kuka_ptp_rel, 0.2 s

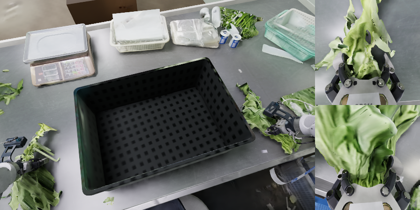R joints -48 21 26 -94 -3 -36 38, 332 -560 24, 43 20 -88, 42 -91 0, 96. L joints -4 -16 25 -80 -6 -5 -46, 489 499 21, 41 -5 -91, -13 -99 0, 95. Camera 201 31 798, 45 -14 -88, -30 -95 0

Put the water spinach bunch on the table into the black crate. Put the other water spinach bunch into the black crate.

R: PTP_REL {A1 -0.04, A2 -0.03, A3 -0.01, A4 0.13, A5 -0.06, A6 -0.12, A7 -0.01}
R: GRIP(80.6)
L: PTP_REL {A1 0.04, A2 0.02, A3 0.01, A4 0.06, A5 0.01, A6 -0.08, A7 0.01}
L: GRIP(80.6)
